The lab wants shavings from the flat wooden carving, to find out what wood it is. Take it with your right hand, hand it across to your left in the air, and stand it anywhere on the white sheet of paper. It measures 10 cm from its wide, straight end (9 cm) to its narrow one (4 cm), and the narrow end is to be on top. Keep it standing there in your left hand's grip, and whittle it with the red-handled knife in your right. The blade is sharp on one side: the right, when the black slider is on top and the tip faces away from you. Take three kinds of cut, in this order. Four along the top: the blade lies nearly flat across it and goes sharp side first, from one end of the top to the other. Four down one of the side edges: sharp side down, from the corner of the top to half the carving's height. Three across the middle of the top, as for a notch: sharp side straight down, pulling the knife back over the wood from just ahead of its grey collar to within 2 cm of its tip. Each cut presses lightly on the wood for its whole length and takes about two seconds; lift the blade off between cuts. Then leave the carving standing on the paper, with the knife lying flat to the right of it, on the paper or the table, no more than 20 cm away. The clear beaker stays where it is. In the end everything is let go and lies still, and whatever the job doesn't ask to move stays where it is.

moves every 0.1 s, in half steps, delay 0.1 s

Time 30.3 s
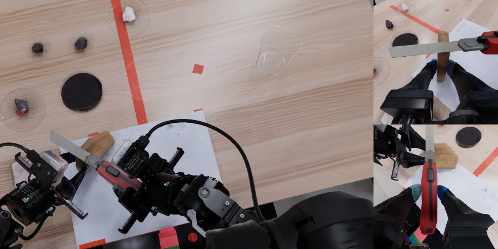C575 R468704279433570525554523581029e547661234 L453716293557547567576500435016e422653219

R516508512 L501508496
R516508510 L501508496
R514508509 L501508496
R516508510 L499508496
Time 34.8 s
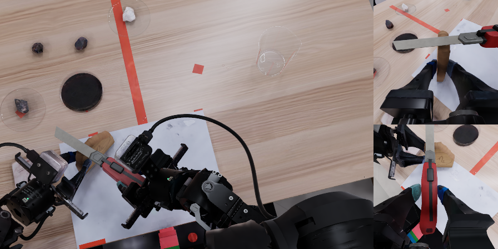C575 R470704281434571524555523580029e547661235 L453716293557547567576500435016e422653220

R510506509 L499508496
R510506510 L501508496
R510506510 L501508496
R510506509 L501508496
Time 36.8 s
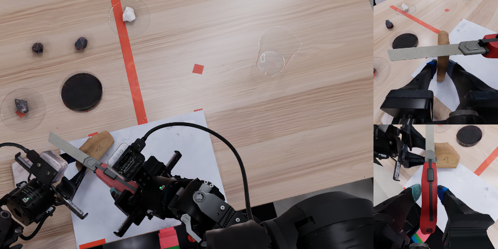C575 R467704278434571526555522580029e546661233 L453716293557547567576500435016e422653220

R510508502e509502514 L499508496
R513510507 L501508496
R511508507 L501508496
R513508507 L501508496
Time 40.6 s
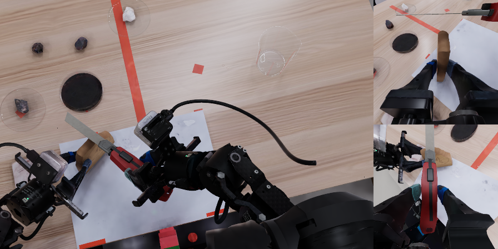C575 R474700284427567513556548567029e550661238 L453716293557547567576500435016e422653220

R497494495467512519490 L501508496
R498494498467512519490 L501508496
R497494497467512519490 L501508496
R497494495467510519490 L499508496
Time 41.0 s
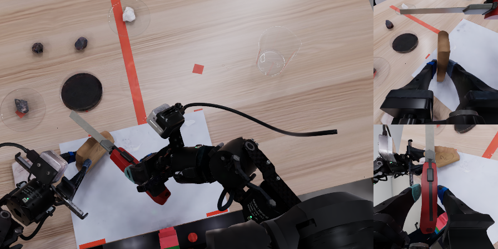C575 R473698283419559505553570548029e548661237 L453716293557547567576500435016e422653220

R495494495467510519490 L501508496
R495494495467512519490 L501508496
R495492497467512519490 L501508496
R497492495467512519490 L499508496
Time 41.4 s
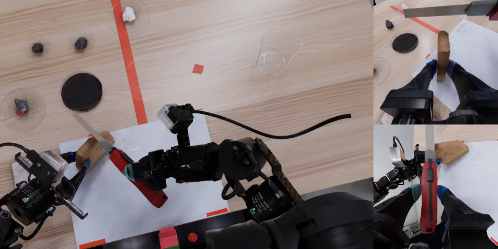C575 R473696282412547499545585527029e547662237 L453716293557547567576500435016e422653220

R497494495467512519490 L499508496
R495494497466512521490 L501508496
R497496497469512518490 L501508496
R497496497472510516490e470504487 L499508496
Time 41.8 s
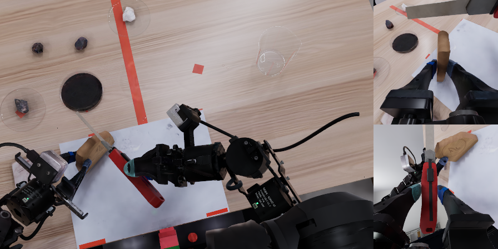C575 R472695282406534497534594504029e544662236 L453716293557547567576500435016e422653220

R497494497479506512490e468502487 L501508496
R497496497486506509490 L501508496
R498498498493504505490 L501508496
R499500496 L501508496
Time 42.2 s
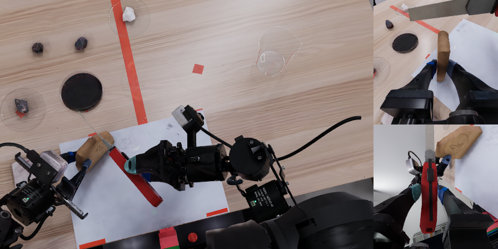C575 R472694282404528498528596491029e541662235 L453716293557547567576500435016e422653220

R497500497 L499508496
L501508496
R497498497 L501508496
L501508496
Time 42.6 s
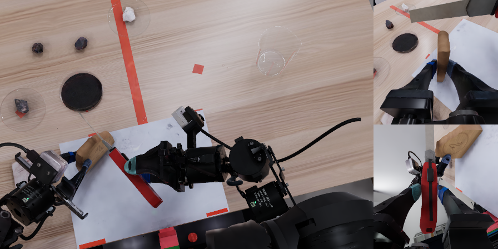C575 R472694282404527498527596490029e540662234 L453716293557547567576500435016e422653220

L501508496
L499508496
L499508496
L501508496
L501508496
L499508496
L499508496
R499506496500498502490 L499508496
R498510491 L501508496
R496512491 L501508496
R494510492 L501508496
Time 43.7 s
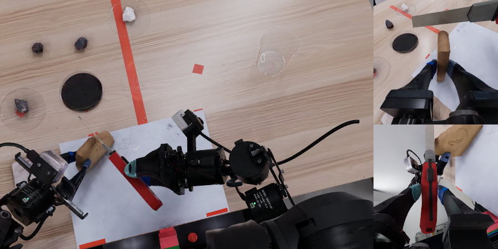C575 R472695280404526497526596489029e540662234 L453716293557547567576500435016e422653220

R495510493 L499508496
R495508493 L499508496
R498512500 L501508496
R501516504 L501508496
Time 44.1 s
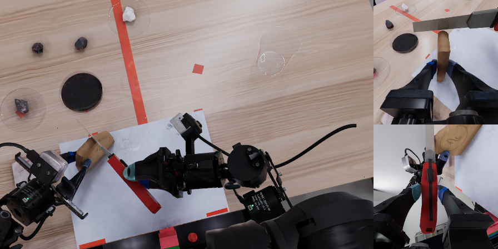C575 R471697279403526497526596489029e540662234 L453716293557547567576500435016e422653220

R505520505 L501508496
R509522506 L501508496
R509522504 L501508496
R509520504e490504510 L501508496
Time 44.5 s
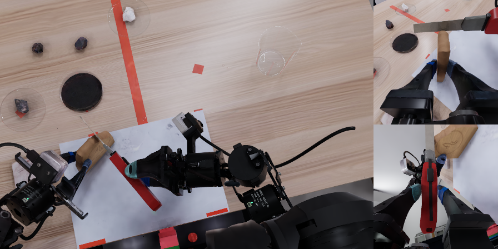C575 R472699281403524499524596489029e539663235 L453716293557547567576500435016e422653220

R510522502e490504510 L501508496
R508522502 L501508496
R504518501 L501508496
R504520501 L499508496
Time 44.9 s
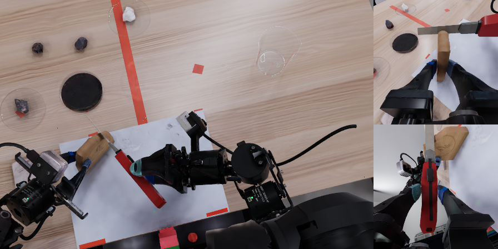C575 R473702282403525499525596489029e538663237 L453716293557547567576500435016e422653220

R504520499 L501508496
R506522499 L501508496
R506520499 L501508496
R506522499 L501508496
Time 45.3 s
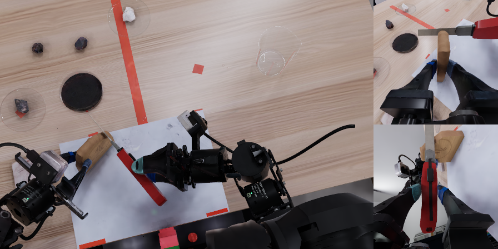C575 R474705284403524499524596490029e537664239 L453716293557547567576500435016e422653220

R505520497 L499508496
R505518495 L501508496
R503516495 L501508496
R502518492 L501508496
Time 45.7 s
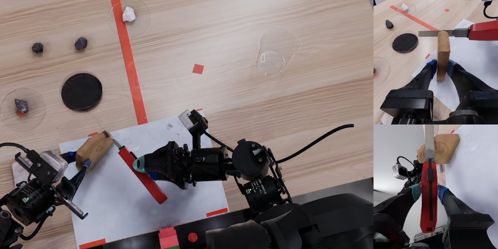C575 R474707285403524499524597490029e537664241 L453716293557547567576500435016e422653220

R507514495 L501508496
R510508500501494496490 L499508496
R512504503500494498490 L499508496
R513504505 L501508496
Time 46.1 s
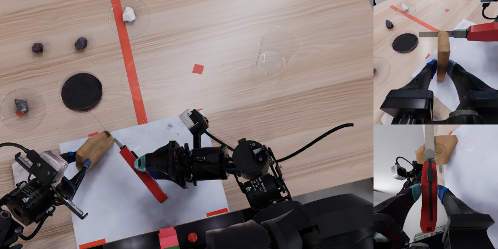C575 R474708285403524499524596490029e537664242 L453716293557547567576500435016e422653220

R515504507 L501508496
R511502507 L499508496
R507502504e494500499 L501508496
R505500505e492500498 L501508496
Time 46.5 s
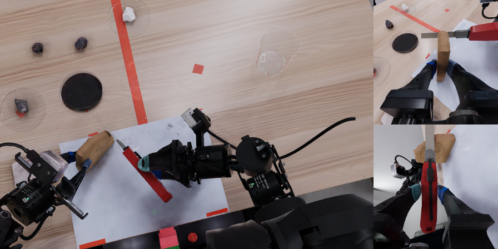C575 R476708285403525496525596490029e538664244 L453716293557547567576500435016e422653220

R501498504 L501508496
L501508496
L499508496
L499508496
L501508496
L501508496
L501508496
L501508496
L499508496
L501508496
L501508496
R490456490498498500490 L501508496
R479414477498494502490 L501508496
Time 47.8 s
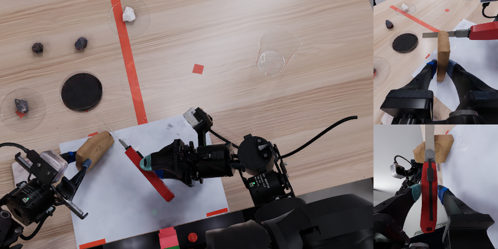C575 R477707285404526496527596489029e537664242 L453716293557547567576500435016e422653220

R472424469501496504490 L499508496
R471458465 L501508496
R481490473 L501508496
R489502485e509498496 L499508496
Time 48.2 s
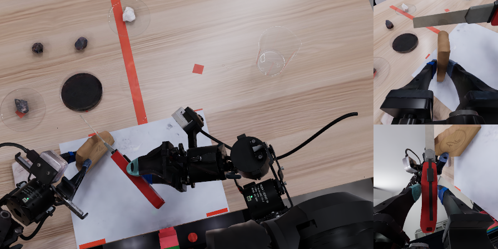C575 R472696280403525494526596490029e537663235 L453716293557547567576500435016e422653220

R494508492e512500503 L499508496
R496510489 L501508496
R501514496 L499508496
R506520499 L499508496
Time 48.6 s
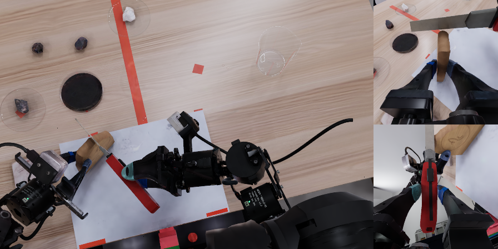C575 R471696279403524495525596490029e538663235 L453716293557547567576500435016e422653220

R508522502 L501508496
R510524502 L501508496
R510522502 L501508496
R512522503 L499508496
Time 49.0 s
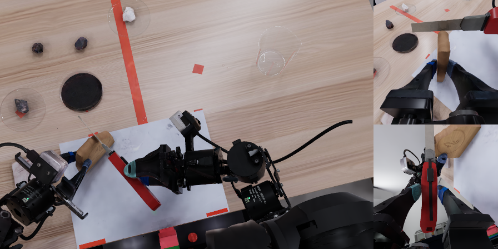C575 R471699281403524496524597490029e538663237 L453716293557547567576500435016e422653220

R510522500 L501508496
R509522498 L501508496
R509522496 L499508496
R509522498 L501508496
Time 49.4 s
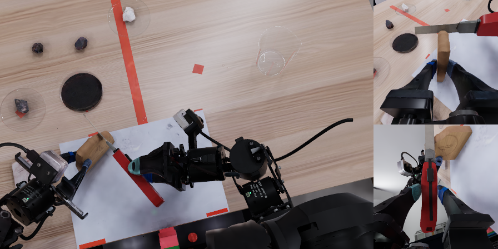C575 R473702283403524496524597490029e538664239 L453716293557547567576500435016e422653220

R507522497 L501508496
R507522497 L501508496
R507522495 L499508496
R509522496 L499508496
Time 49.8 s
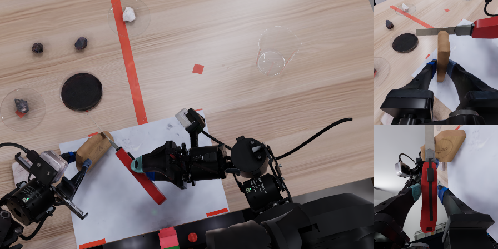C575 R473705284403523496524597490029e537664241 L453716293557547567576500435016e422653220

R508522494 L501508496
R506520491 L501508496
R505520489 L499508496
R503520488 L501508496
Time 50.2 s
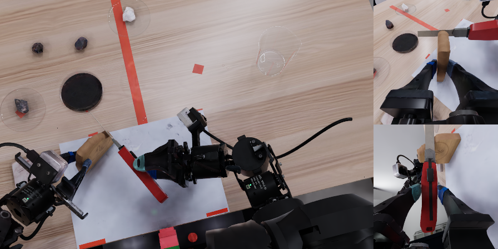C575 R474707285403523497524597491029e537664243 L453716293557547567576500435016e422653220

R506514493 L501508496
R509508496497496497490 L499508496
R513504499 L501508496
R514504501 L501508496
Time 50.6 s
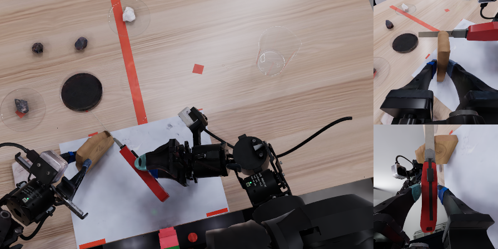C575 R475708285403524496524597491029e537665244 L453716293557547567576500435016e422653220

R513502505e495500505 L499508496
R508502502e492500500 L501508496
L501508496
R497500497 L499508496
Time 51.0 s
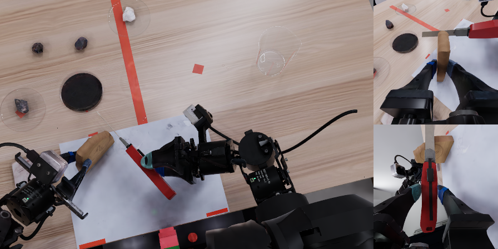C575 R477708286403525494526596490029e537665245 L453716293557547567576500435016e422653220

L501508496
L501508496
L501508496
L499508496
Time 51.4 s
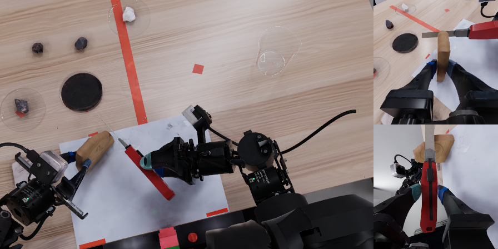C575 R477709286403525494526596490029e537664244 L453716293557547567576500435016e422653220

L499508496
L501508496
L501508496
L499508496
L499508496
L501508496
L501508496
R491456488 L501508496
R481412477498498502490 L501508496
R472420469 L501508496
R474456469 L501508496
R483490476 L499508496
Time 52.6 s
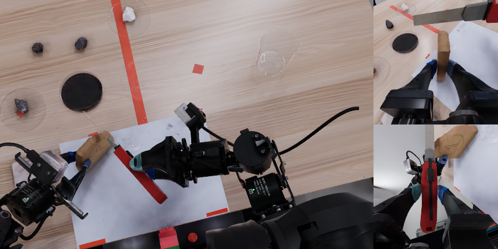C575 R473696282403524493525596489029e537664237 L453716293557547567576500435016e422653220

R491504486e512498494 L499508496
R494508492e514498501 L501508496
R498510491 L501508496
R503514497 L501508496
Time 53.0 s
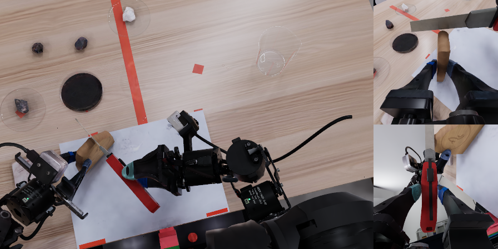C575 R471696280403524493524596489029e538663235 L453716293557547567576500435016e422653220

R506518499 L501508496
R510522502 L499508496
R512524503 L501508496
R512524503 L501508496
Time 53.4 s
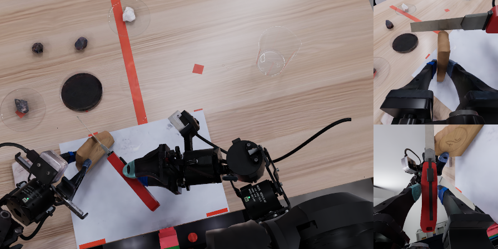C575 R471698281403523494523597489029e538663237 L453716293557547567576500435016e422653220

R512522501 L501508496
R513522499 L499508496
R511522498 L501508496
R509522498 L501508496
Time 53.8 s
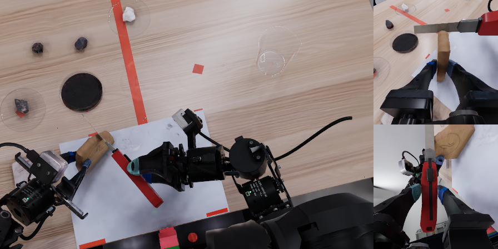C575 R472701282403523495523597489029e538664239 L453716293557547567576500435016e422653220

R509522498 L499508496
R509522496 L501508496
R509524496 L501508496
R509522496 L501508496
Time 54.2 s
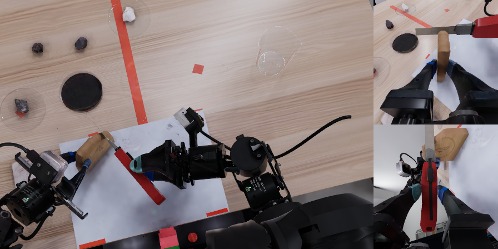C575 R473704284403522495523597489029e537664242 L453716293557547567576500435016e422653220

R511522496 L499508496
R509520496 L501508496
R508520494 L501508496
R506518491 L499508496
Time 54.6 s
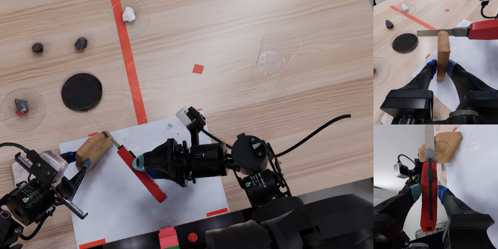C575 R474706285403522495523597489029e537665244 L453716293557547567576500435016e422653220

R505520489 L501508496
R508514494 L501508496
R511508496499496496490 L499508496
R513504499499496496490 L499508496
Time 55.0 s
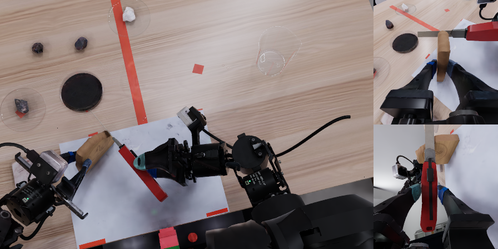C575 R474708285403522495523597490029e537665245 L453716293557547567576500435016e422653220

R516502504e497500503 L501508496
R515502506e495500505 L501508496
R507500504 L501508496
R501498504 L499508496
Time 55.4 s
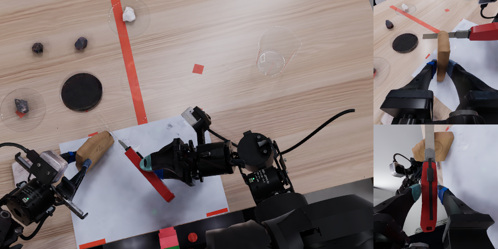C575 R477709285403525493526596489029e537665245 L453716293557547567576500435016e422653220

L501508496
L501508496
L499508496
L501508496
L501508496
L499508496
L501508496
L501508496
L501508496
L501508496
L501508496
L501508496
R488456489500498500490 L501508496
R479412477498496500490 L501508496
R472422469503496503490 L501508496
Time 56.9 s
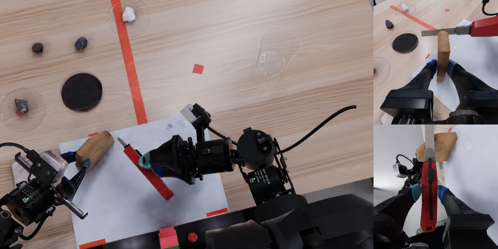C575 R476704285404526492526596487029e537664243 L453716293557547567576500435016e422653220

R473458465 L499508496
R481492473 L501508496
R489504485e510498494 L501508496
R494508492e512500501 L501508496
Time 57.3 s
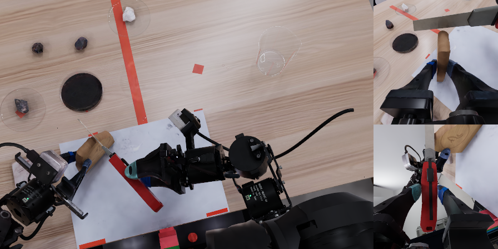C575 R471696280403524491525596489029e537663236 L453716293557547567576500435016e422653220

R498510489 L499508496
R501514496 L499508496
R504518501 L501508496
R508522502 L501508496
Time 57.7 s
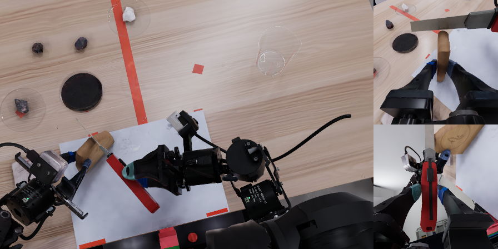C575 R471697280403523492524597489029e538663236 L453716293557547567576500435016e422653220

R510524502 L501508496
R512524503 L501508496
R510522502 L501508496
R510522500 L499508496
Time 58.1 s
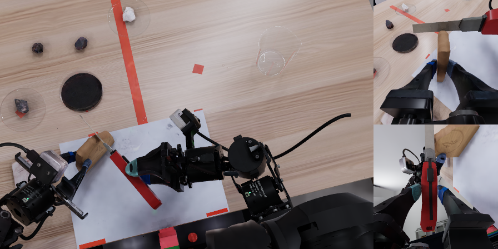C575 R472700282403523493523597490029e538664239 L453716293557547567576500435016e422653220

R509522498 L501508496
R509522498 L501508496
R509522498 L499508496
R509522496 L501508496
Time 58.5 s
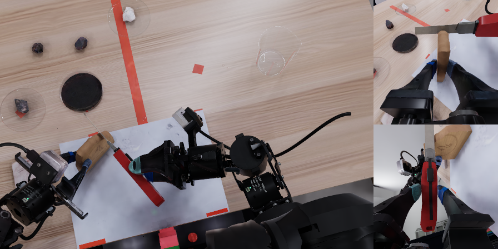C575 R473703283403523493523597490029e537664241 L453716293557547567576500435016e422653220

R507522495 L501508496
R507522495 L501508496
R507522495 L499508496
R508522494 L501508496
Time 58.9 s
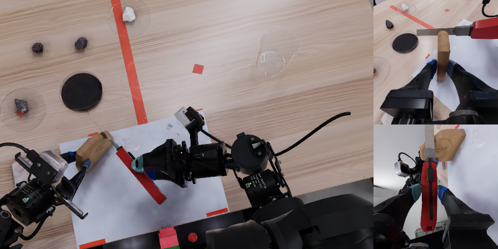C575 R473705284403522493523597490029e537664243 L453716293557547567576500435016e422653220

R506520493 L501508496
R504520491 L501508496
R503518488 L501508496
R506512493 L499508496
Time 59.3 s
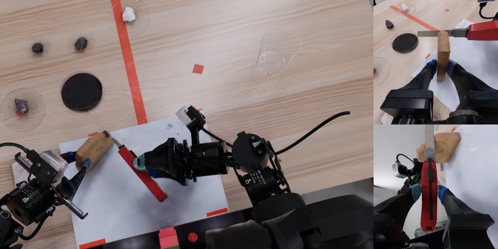C575 R474707285403523494523597490029e537665245 L453716293557547567576500435016e422653220

R509508496 L501508496
R513506499 L501508496
R514504503 L501508496
R513502505 L501508496
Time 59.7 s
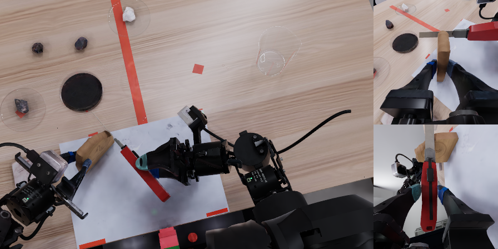C575 R475708285403523492524597490029e537665246 L453716293557547567576500435016e422653220

R510502502 L501508496
R506502501e492500498 L501508496
R504502501e490500498 L501508496
L501508496
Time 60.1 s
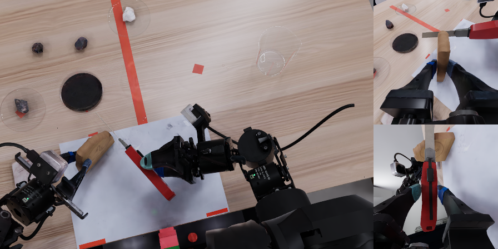C575 R477708286403525491525596489029e537665247 L453716293557547567576500435016e422653220

L499508496
L501508496
L501508496
L501508496
L499508496
L499508496
L501508496
L501508496
L499508496
L501508496
R496494499502500502490 L501508496
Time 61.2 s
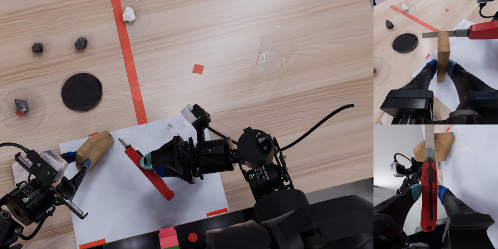C575 R477708286403525491525596489029e537665246 L453716293557547567576500435016e422653220

R494486499501500504490 L499508496
R488468497504500509490 L499508496
R483456494507500514490 L501508496
R473454482508500518490 L501508496
R467456472510500521490 L501508496
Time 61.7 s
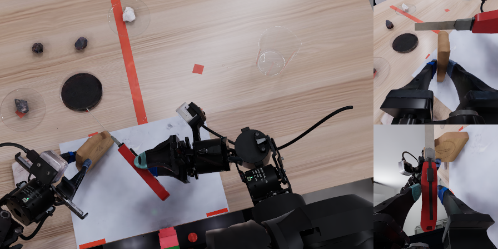C575 R474702285402518492519598492029e536665244 L453716293557547567576500435016e422653220

R465472465508500518490 L501508496
R465486463507500514490 L501508496
R474498471504500509490 L501508496
R484502482503500507490e507500497 L499508496
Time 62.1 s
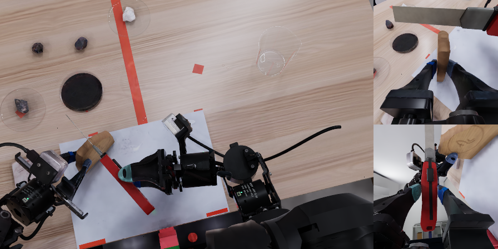C575 R467697279401507492507600498029e533664239 L453716293557547567576500435016e422653220

R494504492e512500501 L501508496
R501504494 L501508496
L501508496
R503500503 L501508496
